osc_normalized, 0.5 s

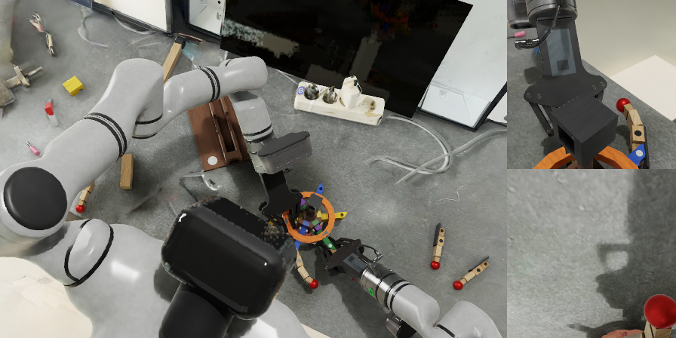R 269 -86 56, 27 67 -70, -93 36 -1, 16. L 258 5 80, -40 -59 -70, -82 57 -1, 12. Camera 2 -65 1013, 32 19 -93, 51 -86 0

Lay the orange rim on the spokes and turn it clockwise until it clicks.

[0.005, 0.000, -0.001, -0.006, -0.001, -0.001, 1.00, -0.006, 0.000, 0.000, 0.001, 0.010, -0.003, 0.18]
